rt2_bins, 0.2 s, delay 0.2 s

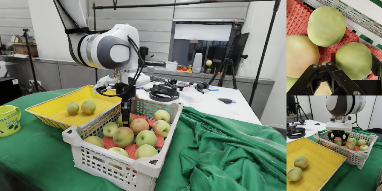R 515 -44 64, 0 0 -100, 86 51 0, 59. Camera 93 -297 357, 86 38 -34, 42 -91 5

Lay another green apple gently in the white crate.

0 128 128 128 128 128 128 52
